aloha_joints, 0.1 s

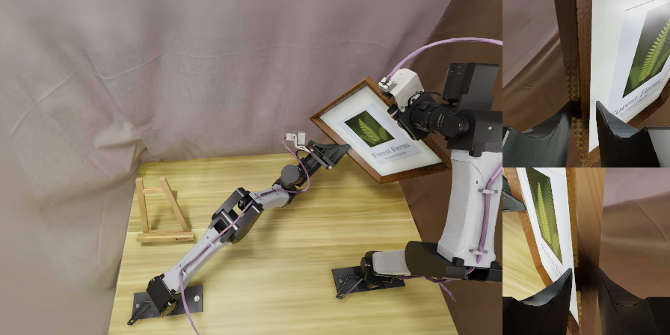R joints -11 81 119 -79 -11 -50, 302 -365 401, 77 5 -64, 46 -73 50, 24. L joints -55 161 119 75 4 -59, 371 -289 207, 42 -72 55, -71 12 69, 23. Camera -93 43 917, 51 -3 -86, -11 -99 -3
[-0.955, 2.807, 2.077, 1.316, 0.074, -1.028, 0.27, -0.199, 1.414, 2.069, -1.371, -0.193, -0.880, 0.27]

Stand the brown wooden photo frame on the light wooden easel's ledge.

[-0.979, 2.832, 2.103, 1.322, 0.129, -1.109, 0.00, -0.187, 1.408, 2.107, -1.355, -0.147, -0.905, 0.00]
